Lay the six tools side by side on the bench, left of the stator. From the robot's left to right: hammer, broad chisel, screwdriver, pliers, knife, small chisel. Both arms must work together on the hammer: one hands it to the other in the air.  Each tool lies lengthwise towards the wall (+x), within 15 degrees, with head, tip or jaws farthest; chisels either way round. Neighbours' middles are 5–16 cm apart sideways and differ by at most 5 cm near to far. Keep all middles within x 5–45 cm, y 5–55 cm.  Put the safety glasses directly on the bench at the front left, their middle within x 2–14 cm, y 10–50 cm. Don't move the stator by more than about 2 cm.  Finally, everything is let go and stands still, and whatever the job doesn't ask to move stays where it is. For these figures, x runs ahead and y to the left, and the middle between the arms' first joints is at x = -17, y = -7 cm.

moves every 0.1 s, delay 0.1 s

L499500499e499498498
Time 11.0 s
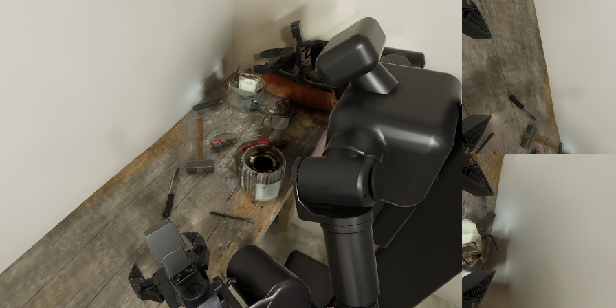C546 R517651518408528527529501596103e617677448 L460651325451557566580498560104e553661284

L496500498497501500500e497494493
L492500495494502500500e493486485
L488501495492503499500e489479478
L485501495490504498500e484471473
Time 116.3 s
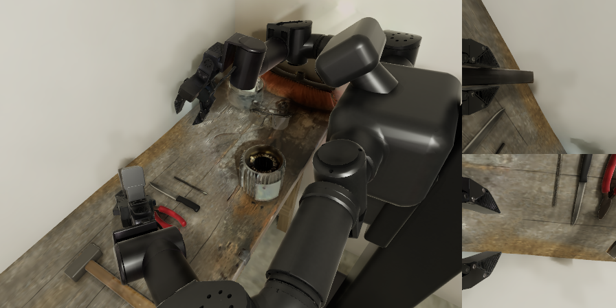C546 R461661445457590509419458540059e552615480 L423680375451551570586516548027e505609272

L520524416501467487490e556498473
L527524433501473488490e548499481
L527520451500480490490e538501487
L519512472500489493490e524501493
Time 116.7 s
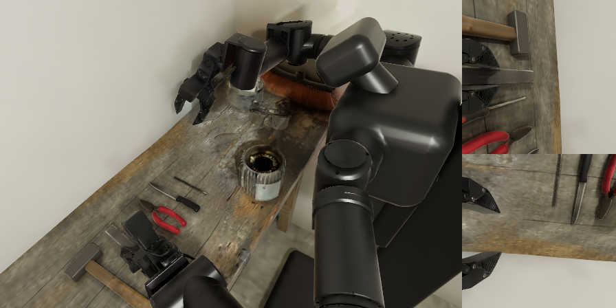C546 R461661445457590509419458540059e552615479 L431691343435562544558502581027e525608262

L508505490500496497490e510501497
L502502498
L502502500
L502503500
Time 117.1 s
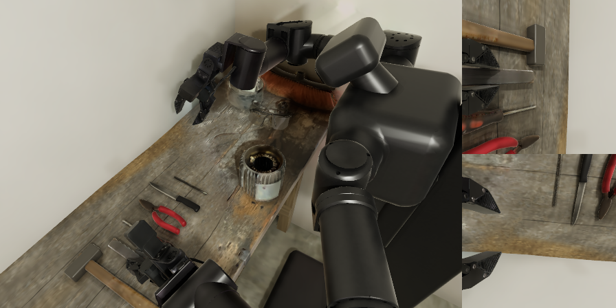C546 R461661445457590509419458540059e552615479 L434692338435564540552500585027e530608260

L502502500
L502502500
hold
hold
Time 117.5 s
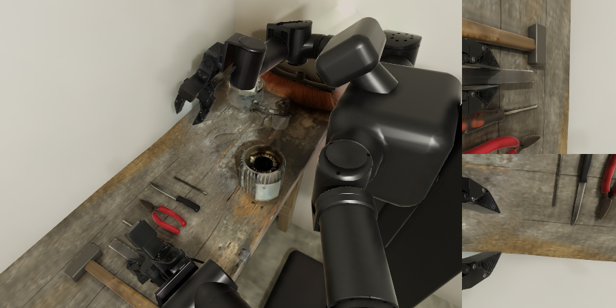C546 R461661445457590509419458540059e552615479 L434693338435565540553500585027e530608261

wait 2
L500506500
L500511500
L500514500
L500514500
L500513500
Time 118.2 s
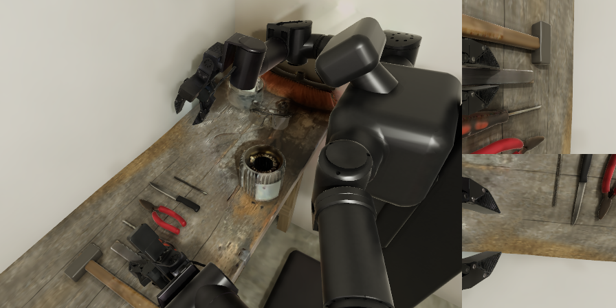C546 R461661445457590509419458540059e552615479 L435696338435564540553500585027e529609261

L500512500
L499509500
L499508500
L499505500500500500520
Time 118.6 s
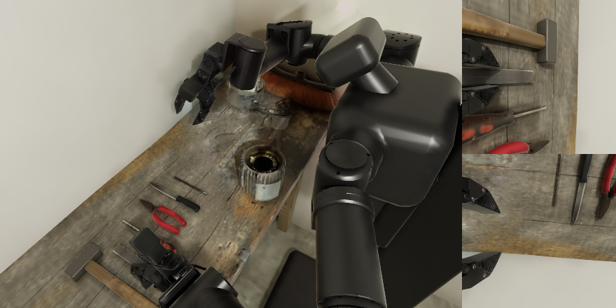C546 R461661445457590509419458540059e552615479 L435701338435565540553500585027e526610262

L500502500500500500520
L501502499500500500518
L501502499500500500507
L501502499
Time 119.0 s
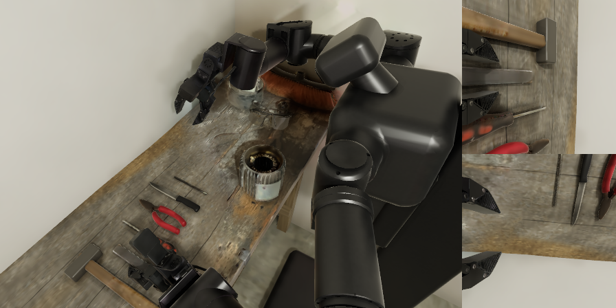C546 R461661445457590509419458540059e552615479 L434701339435564541553500585045e526610262

L500502499
L500502499
hold
L503496498
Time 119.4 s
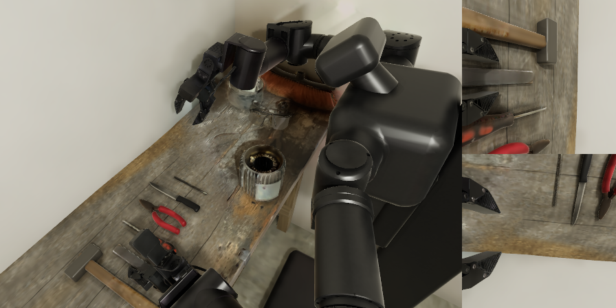C546 R461661445457590509419458540059e552615479 L434701338435564540553500585045e526610262

L505491497
L504486497
L504486497
L504486496
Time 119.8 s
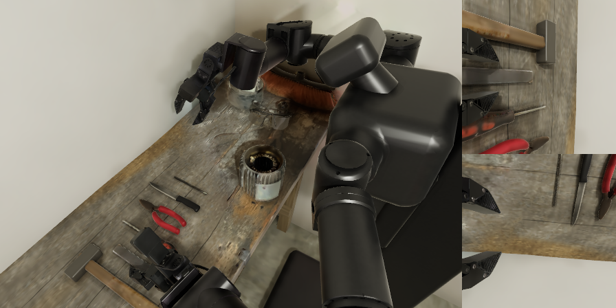C546 R461661445457590509419458540059e552615479 L436698338435564540553500585045e529609261

L505487496
L505487496500500500514
L505486496500500500514
L504486496500500501511
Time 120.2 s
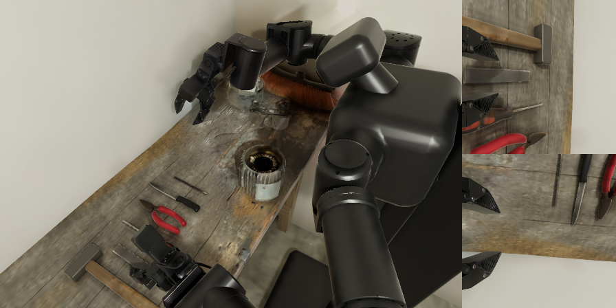C546 R461661445457590509419458540059e552615479 L438693337435565541553500585052e534607260

L504486496
L503492497
L500496498
hold
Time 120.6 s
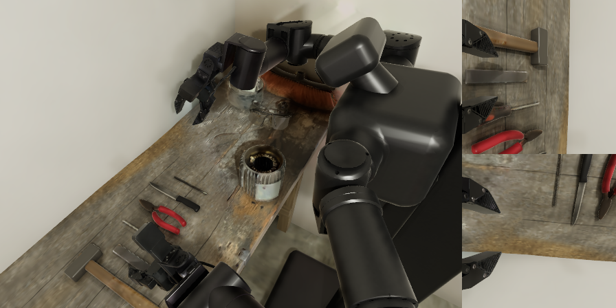C546 R461661445457590509419458540059e552615479 L439689335435564541553500585059e538606259

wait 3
R500500498e500501499
R501502491497499500500e500506499
R503504481492499501500e502513499
R505506473488498501500e504522498
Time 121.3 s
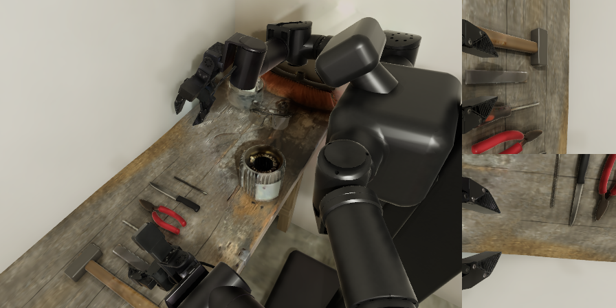C546 R461661443457590506419458541059e552616479 L439689335435564541553500585059e538606259

R506506468485498501500e506529497
R508505465482498502500e509534496
R509502463479499503500e512539495
R510498468477501504500e516544493
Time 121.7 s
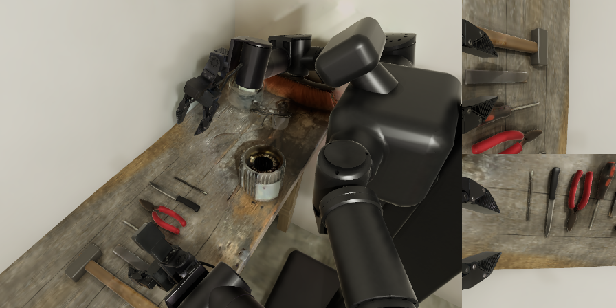C546 R463662430455588485419466547059e555627478 L439689335435564541553500585059e538606259

R511495475475503504500e521547491
R512494484474505504500e526549489
R512493497474508505500e531549487
R513494509474511505500e536549484
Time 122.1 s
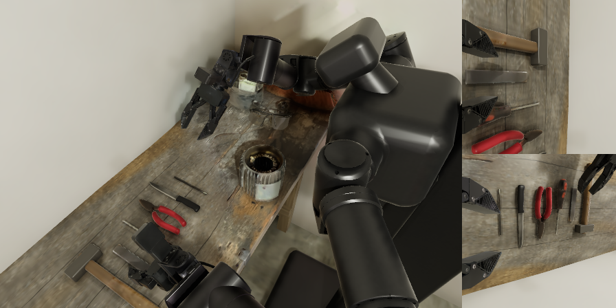C546 R467658422448575460423478560059e563645475 L439689335435564541553500585059e538606259

R516498523476514504500e541547482
R520503536478517503500e546544480
R525509546480520503500e550540478
R530516555482522502500e554536476
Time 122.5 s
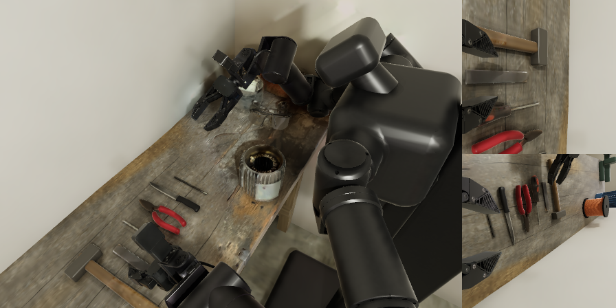C546 R474656433434556451438496578059e579662468 L439689335435564541553500585059e538606259

R538524561485523500500e556530474
R545528565489524498500e557524473
R552531563492524497500e557517473
R557532560495523496500e557512474
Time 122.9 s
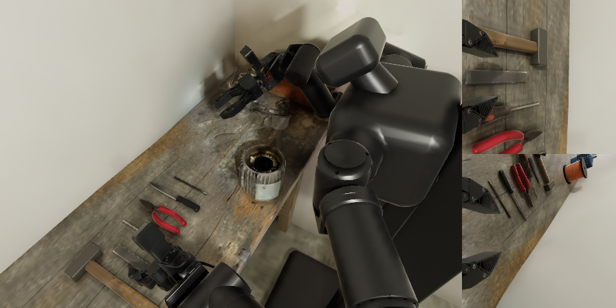C546 R488664457419548465466511593059e601673459 L439689335435564541553500585059e538606259

R561533556497521494500e555506474
R562530550499520493500e550501476
R561526544501518493500e546498478
R557522536502515493500e541495480
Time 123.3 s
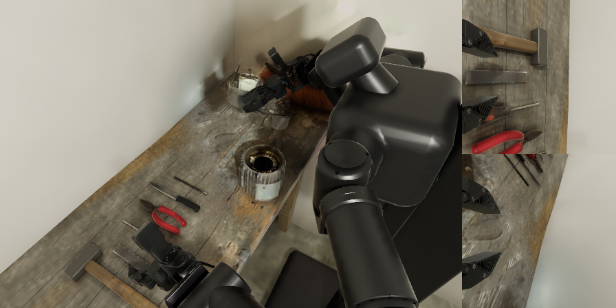C546 R511675479416553488495514599059e621675450 L439689335435564541553500585059e538606259

R550517529502513493500e535494483
R542513521502510494500e528494486
R532509515502507496500e521494489
R519506509501505497500e513496493
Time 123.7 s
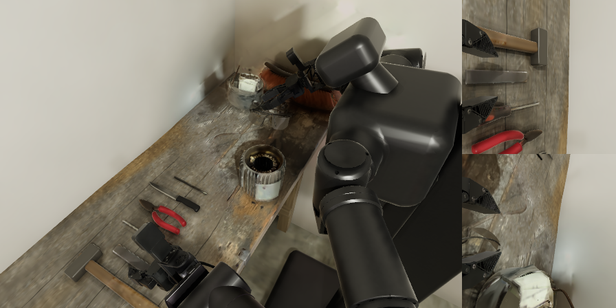C546 R529680490419559503512511599059e634673444 L439689335435564541553500585059e538606259

R509504503e505499497
R503502500
R501502500
hold
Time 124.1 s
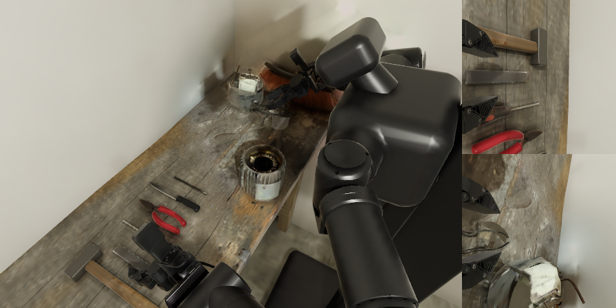C546 R532681492421561506515510598059e636673443 L439689335435564541553500585059e538606259

hold
R500506502500499500533
R499511503500499500533
R499515502499500500525
R497514502499500500510
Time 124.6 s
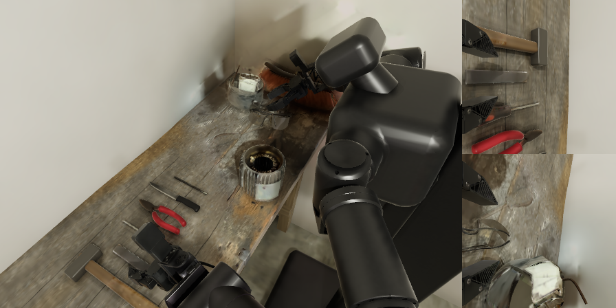C546 R532683493420560505514510599086e637672442 L439689335435564541553500585059e538606259

R496514501
R495514501
R495514499e504498501
R495513500e505497503
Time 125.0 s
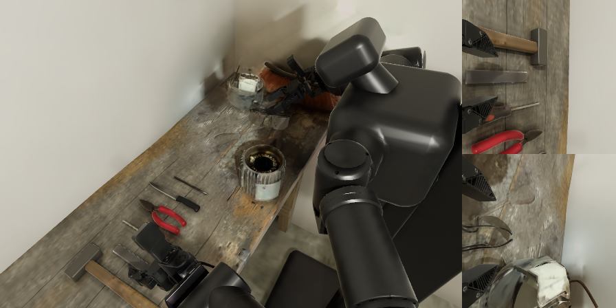C546 R530688493420560505514510599092e637673440 L439689335435564541553500585059e538606259

R496513501
R495514500
R494514499
R495514499
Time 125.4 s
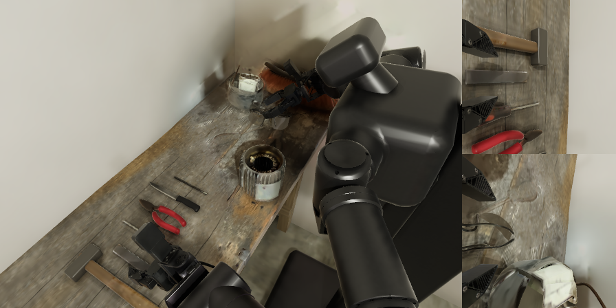C546 R528693494420560505514510599092e638672440 L439689335435564541553500585059e538606259

R495512499
R495512500e503498505
R495510500e505497507
R498509500
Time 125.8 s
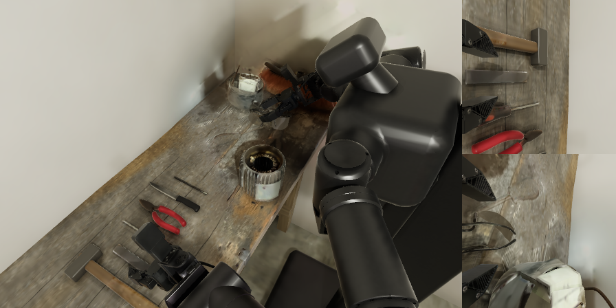C546 R525697494420560505514510598092e638672440 L439689335435564541553500585059e538606259

R497508500
R497509500
R498506500500500499460
R499502500500500500460
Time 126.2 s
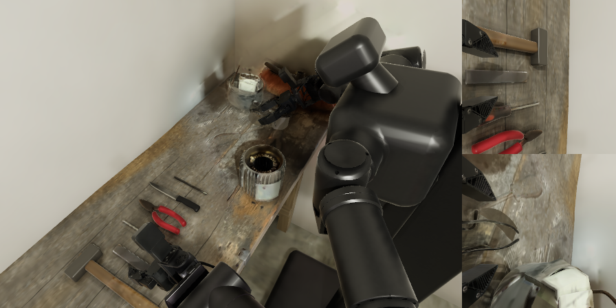C546 R525701494421561505514510598089e639672441 L439689335435564541553500585059e538606259

R499499501500500500460
R499499501500500500460
R500500500500500500460
R500500500500500500460
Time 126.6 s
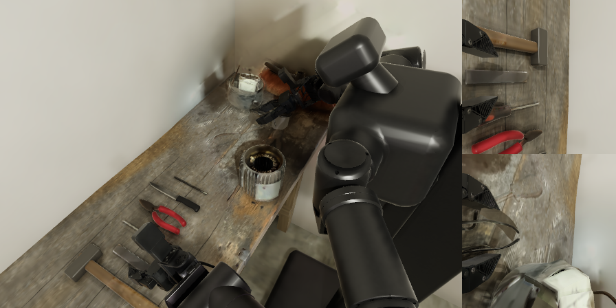C546 R524701494421561505514510598065e638672441 L439689335435564541553500585059e538606259

R500500500500500500460
R500495500
R500489500
R499483501e501497511
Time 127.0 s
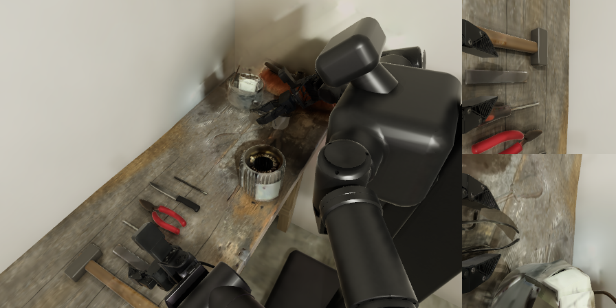C546 R525700493421561505514511598065e638672441 L439689335435564541553500585059e538606259

R499482501e501497512
R500483503
R499483501
R498488501
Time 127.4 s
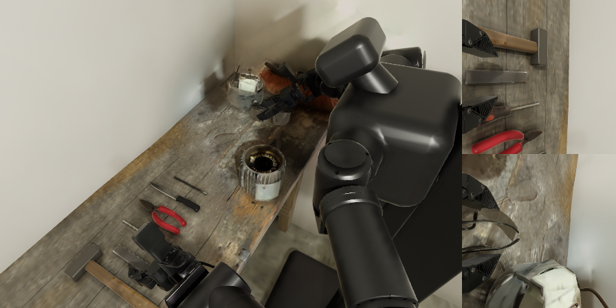C546 R525694493421561505514511598065e638671445 L439689335435564541553500585059e538606259

R499494501
hold
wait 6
R496500498e499500501
R487498493499498502490e495502502
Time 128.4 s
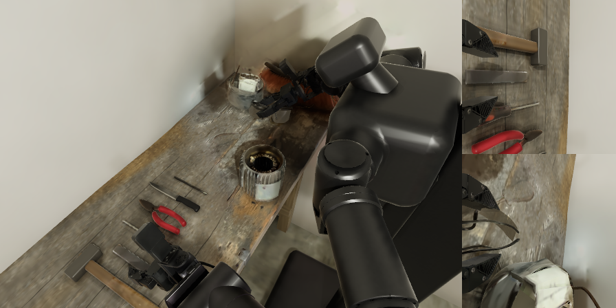C546 R524692494421561505514510598065e637672446 L439689335435564541553500585059e538606259

R474496484498496504490e489504502
R462493475498496507490e483506502
R450489465497494509490e477508502
R442485455495492510490e470509504
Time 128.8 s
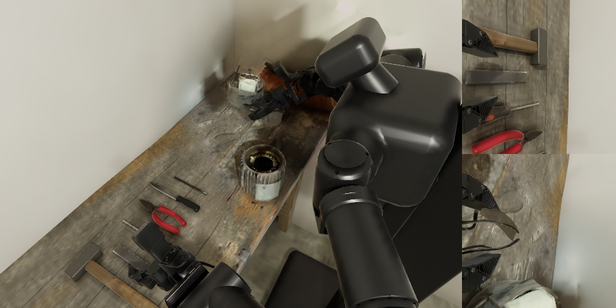C546 R513690486417555500508514599065e632673447 L439689335435564541553500585059e538606259

R435478447495492511490e464509506
R431472437495491511490e461507507
R431467426494489512490e457506507
R434462417494488512490e454503507
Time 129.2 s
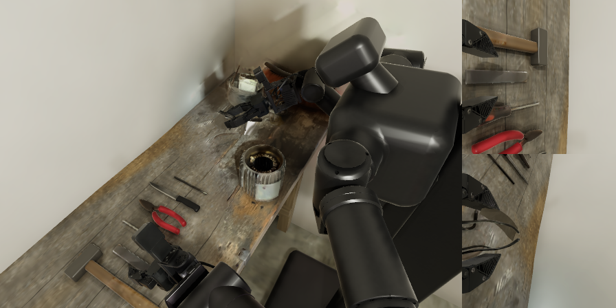C546 R488681464410542486495521598065e619676449 L439689335435564541553500585059e538606259

R441460409494488510490e452501507
R449459403495487508490e449497507
R458461399496486507490e449494507
R469466397498487505490e449491507
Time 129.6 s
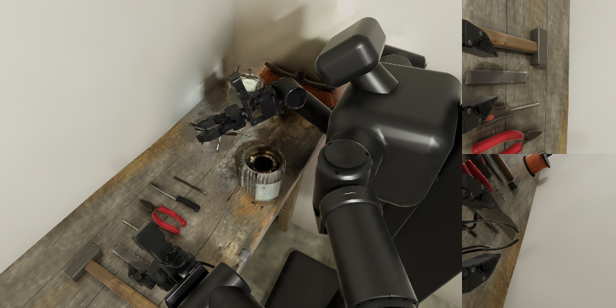C546 R466666427409528468476528593065e601676451 L439689335435564541553500585059e538606259

R481475397500487502490e450487507
R492485399502487499490e452484506
R500496407504488497490e454482505
R508507416507490496490e458480505
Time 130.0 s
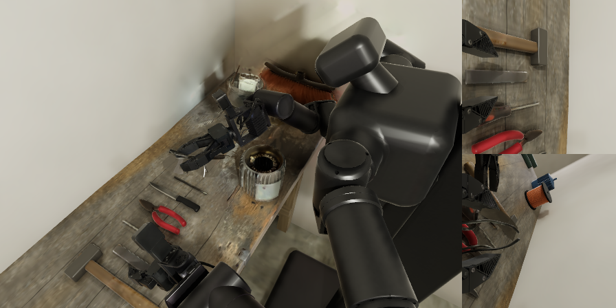C546 R460658387416527453461529587065e582671453 L439689335435564541553500585059e538606259

R514519429510492495490e461479505
R518529441512493494490e465478504
R519536456514495494490e469478503
R519539469515496495490e472479503
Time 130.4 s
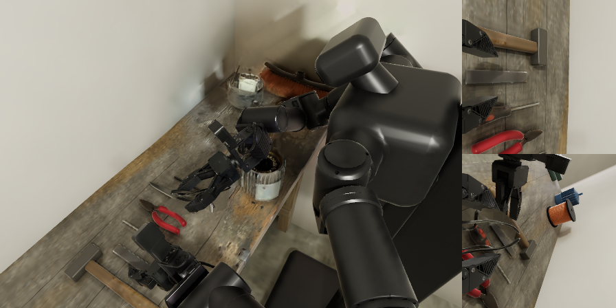C546 R466667361423541450455522587065e568663455 L439689335435564541553500585059e538606259

R517540481515498495490e476479503
R514539492514499495490e479481502
R511535499513500497490e483484502
R508529504512501498490e487486501
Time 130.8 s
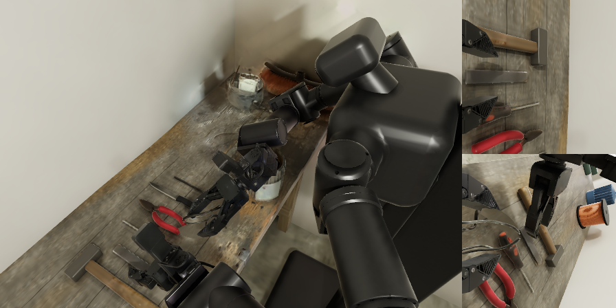C546 R473683354428555458455509589065e559656455 L439689335435564541553500585059e538606259

R507521504509500498490e490490500
R503511503505500499490e494494500
R500504502e497497500
hold
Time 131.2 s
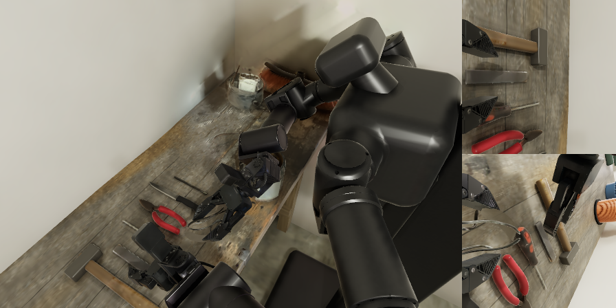C546 R475690356429561464455501589065e556652456 L439689335435564541553500585059e538606259

hold
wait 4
R500505500
R500511500
R501515500
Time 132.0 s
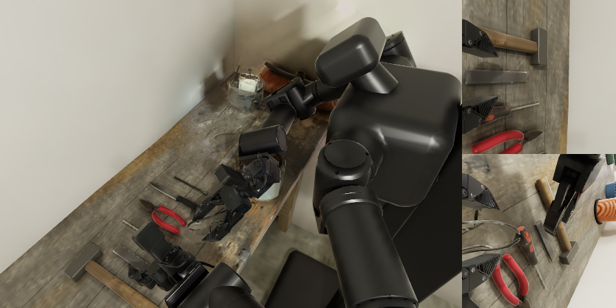C546 R475691356429561465455500590065e556652456 L439689335435564541553500585059e538606259

R502516500
R501514500
R501513500
R501511501
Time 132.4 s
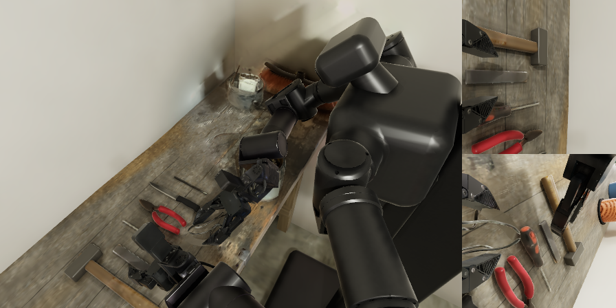C546 R475696356429561464455500589065e557654455 L439689335435564541553500585059e538606259

R502510501
R502506500500500500531
R501504500500500500531
R501502500500500500528
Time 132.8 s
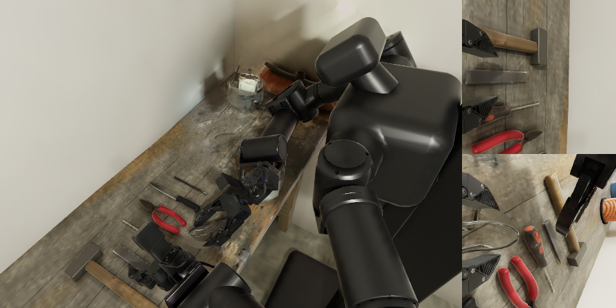C546 R475699356429561465455500589074e557655455 L439689335435564541553500585059e538606259

R501502500500500499513
hold
hold
hold
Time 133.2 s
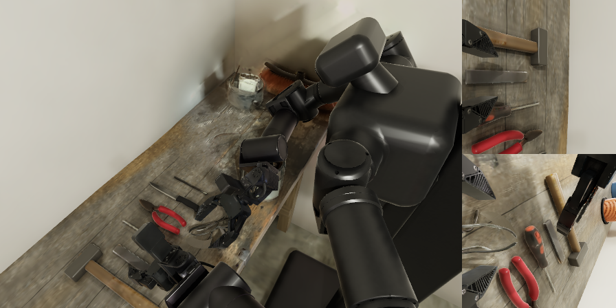C546 R475699356429561465455500589095e557655455 L439689335435564541553500585059e538606259

hold
R502495501
R505490502
R505486503
R504485504
R504485504
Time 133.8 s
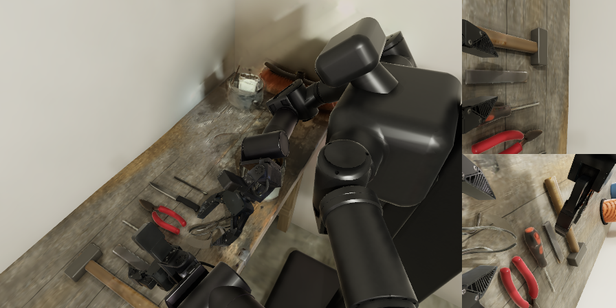C546 R477696356429561465455500590095e558654456 L439689335435564541553500585059e538606259

R504486504
R504486504
R504486504
R504486504
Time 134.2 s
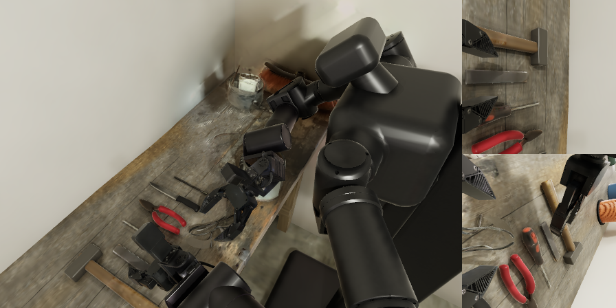C546 R480691358429561465455500590095e557653458 L439689335435564541553500585059e538606259

R504486504
R504486504e496491507
R505485504e496490507
R504486504
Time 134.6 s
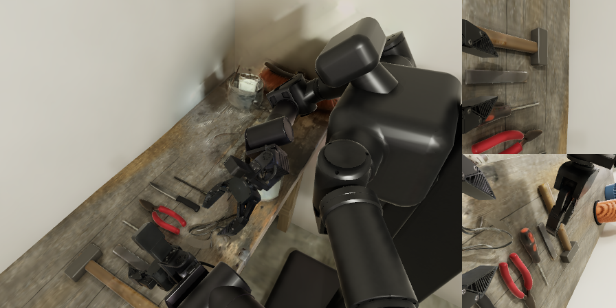C546 R482685359430561464456501590095e557651460 L439689335435564541553500585059e538606259

R505486503
R502491503
R500496502
hold
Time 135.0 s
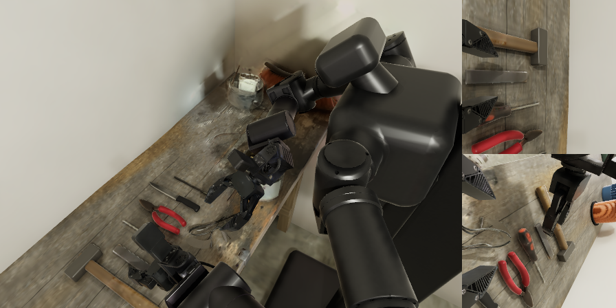C546 R483681360429561464455500590095e556650461 L439689335435564541553500585059e538606259

hold
hold
hold
hold
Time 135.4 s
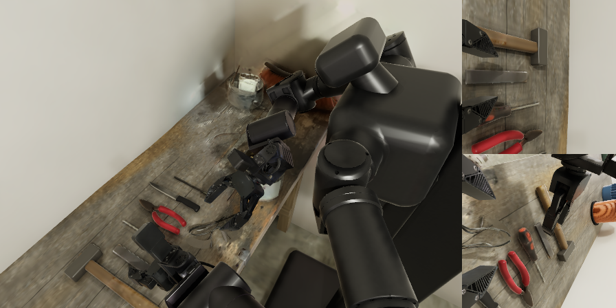C546 R483681360429561465455500590095e556650462 L439689335435564541553500585059e538606259

hold
hold
hold
hold
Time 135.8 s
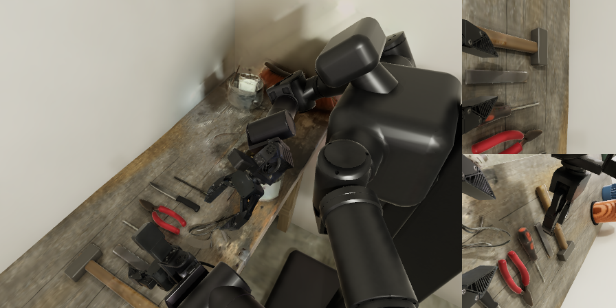C546 R483681360429561465455500590095e556649462 L439689335435564541553500585059e538606259

hold
hold
hold
hold
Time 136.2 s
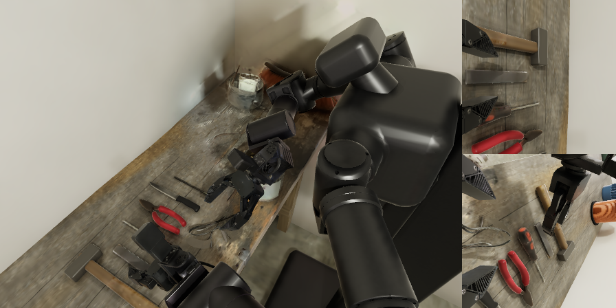C546 R483681360429561465455500590095e556649462 L439689335435564541553500585059e538606259

done
